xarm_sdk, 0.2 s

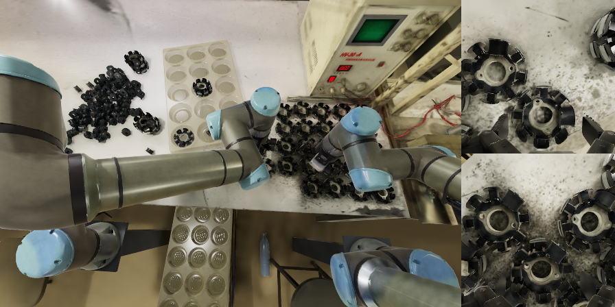R 335 -298 42, -1 1 -100, 65 76 0, 87. L 389 -69 43, 1 0 -100, 25 97 0, 87. Camera 83 -1 745, 37 3 -93, 6 -100 -1
right.set_servo_cartesian([334.7, -298.3, 42.5, 179.8, -0.6, 139.3])
right.set_gripper_position(846)
left.set_servo_cartesian([388.9, -68.9, 43.2, 179.9, 0.3, 165.3])
left.set_gripper_position(849)

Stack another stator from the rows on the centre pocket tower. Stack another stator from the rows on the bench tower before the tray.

right.set_servo_cartesian([334.4, -298.5, 42.1, 179.9, -0.7, 139.2])
right.set_gripper_position(850)
left.set_servo_cartesian([387.9, -69.0, 39.6, 179.9, 0.2, 165.4])
left.set_gripper_position(850)
